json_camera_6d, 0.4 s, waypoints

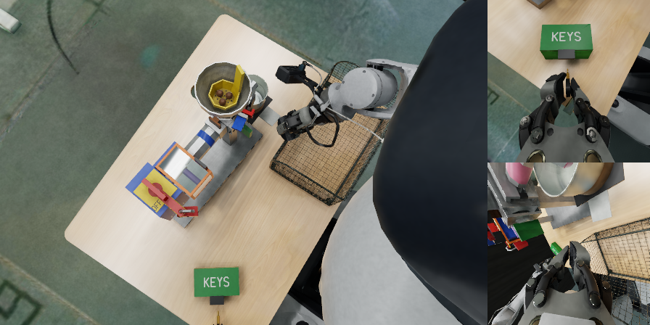R 86 -76 942, -65 27 71, 69 -18 70, 0. L -64 418 997, -2 -70 71, 100 -3 0, 7. Camera 1107, 0 -20 -98
{"right": {"position": [0.086, -0.076, 0.942], "rotation": [-0.318, -0.946, 0.069, 0.688, -0.180, 0.704], "gripper": 0.000}, "left": {"position": [-0.064, 0.418, 0.997], "rotation": [-0.018, -0.714, -0.700, 1.000, -0.028, 0.003], "gripper": 0.007}}

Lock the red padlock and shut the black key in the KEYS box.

{"right": {"position": [0.078, -0.111, 0.972], "rotation": [-0.317, -0.948, 0.040, 0.769, -0.232, 0.595], "gripper": 0.000}, "left": {"position": [-0.063, 0.418, 0.997], "rotation": [-0.019, -0.713, -0.701, 1.000, -0.028, 0.002], "gripper": 0.000}}
